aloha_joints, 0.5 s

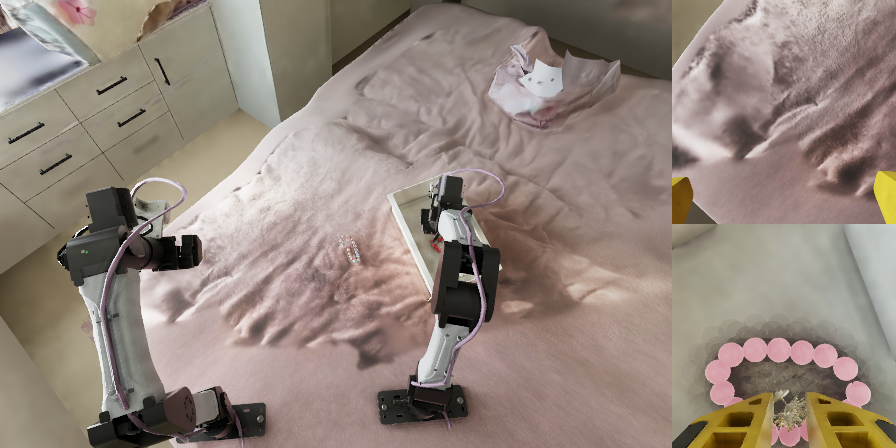R joints -15 112 77 -26 0 -6, 454 -352 59, 48 -13 -87, -17 -98 5, 16. L joints 14 78 101 -84 6 12, 280 281 306, 48 1 -88, 1 -100 -1, 94. Camera -117 -39 979, 54 -3 -84, -8 -100 -2
[0.240, 1.370, 1.757, -1.467, 0.097, 0.201, 1.00, -0.261, 1.947, 1.339, -0.447, 0.003, -0.103, 0.17]

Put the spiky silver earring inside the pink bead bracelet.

[0.240, 1.370, 1.757, -1.467, 0.097, 0.201, 1.00, -0.259, 1.948, 1.336, -0.451, 0.006, -0.102, 0.33]
